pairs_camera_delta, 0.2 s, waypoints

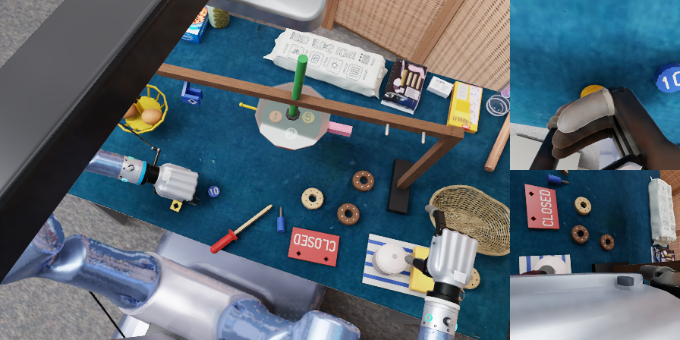R 348 138 863, -32 -26 91, 31 -94 -16, 99, tips -22 47 137, -29 165 135, -29 83 76, -47 87 73, -63 88 64. L -203 74 1106, -15 53 84, 97 26 1, 37, tips 32 81 134, 38 136 133, 36 85 76, 53 87 71, 70 91 66. Camera 1083, 0 -35 -94

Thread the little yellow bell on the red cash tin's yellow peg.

R: thumb thumb_x=+0 thumb_y=+0 thumb_z=+0 | L: position x=-1 y=+0 z=+4 rotation rx=-0.5 ry=-0.1 rz=-0.1 grip=-37 thumb thumb_x=+0 thumb_y=+4 thumb_z=-1 index index_x=+0 index_y=-6 index_z=-2
